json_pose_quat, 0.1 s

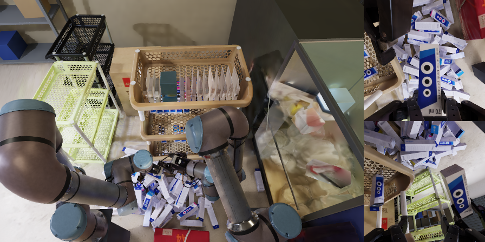R 336 66 -12, 45 76 -47, -77 60 21, 63. L 285 178 -34, 21 14 -97, -92 35 -15, 41. Camera -114 -22 1028, 56 0 -83, -1 -100 -1
{"right": {"position": [0.336, 0.066, -0.012], "rotation": [0.413, -0.329, 0.792, 0.306], "gripper": 0.063}, "left": {"position": [0.285, 0.178, -0.034], "rotation": [0.127, -0.569, 0.812, -0.001], "gripper": 0.041}}

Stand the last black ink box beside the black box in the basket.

{"right": {"position": [0.377, 0.039, 0.000], "rotation": [0.326, -0.247, 0.864, 0.295], "gripper": 0.062}, "left": {"gripper": 0.001}}
